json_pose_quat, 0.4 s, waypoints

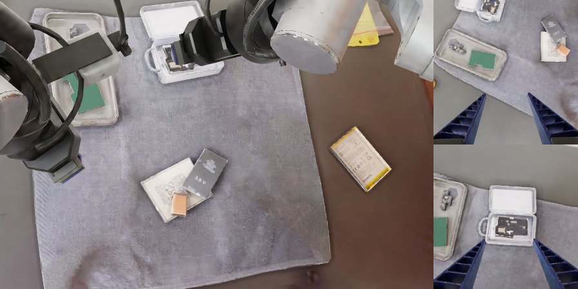R 516 -73 68, 41 11 -91, 26 -97 0, 76. L 397 123 85, 22 -45 -87, -89 -45 0, 70. Camera 141 201 711, 32 -37 -87, -17 -93 33
{"right": {"position": [0.516, -0.073, 0.068], "rotation": [0.029, -0.968, -0.129, -0.215], "gripper": 0.076}, "left": {"position": [0.397, 0.123, 0.085], "rotation": [0.136, 0.822, -0.506, 0.221], "gripper": 0.070}}

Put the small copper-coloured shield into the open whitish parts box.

{"right": {"position": [0.490, -0.064, 0.066], "rotation": [0.025, -0.971, -0.100, -0.218], "gripper": 0.066}}
